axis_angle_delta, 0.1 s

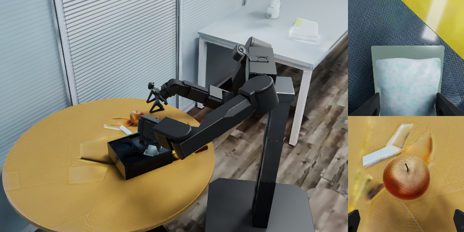R 529 -153 96, 72 26 -65, 34 -94 0, 99. L 453 166 71, -4 -17 -98, -98 19 1, 57. Camera 161 1562 1229, 11 -82 -56, -99 -14 0

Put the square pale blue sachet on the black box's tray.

right position: 0.0 0.0 0.0
left position: 0.2 0.0 0.0; rotation: 0.08 -0.03 1.00 0.4; gripper: 5.3
